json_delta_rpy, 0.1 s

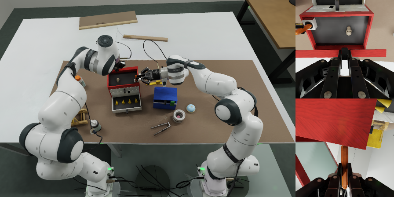R 571 126 224, 0 98 -21, -98 -4 -20, 12. L 566 255 319, 34 4 -94, -12 99 0, 13. Camera -143 49 1130, 51 0 -86, 0 -100 -1

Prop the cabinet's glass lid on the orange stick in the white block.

{"right": {"grip": 0.00}, "left": {"grip": 0.00}}
